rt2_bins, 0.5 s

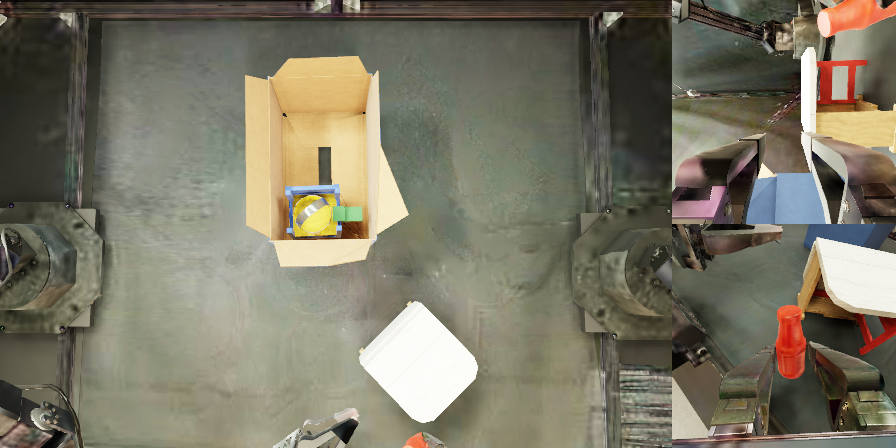R -257 -122 63, 67 59 -45, 72 -66 21, 28. L -200 -22 135, 55 -84 1, 4 1 -100, 29. Camera -11 -10 848, 10 1 -99, 1 -100 -1

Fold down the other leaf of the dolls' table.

0 143 115 123 159 121 103 255 128 102 105 128 130 131 107
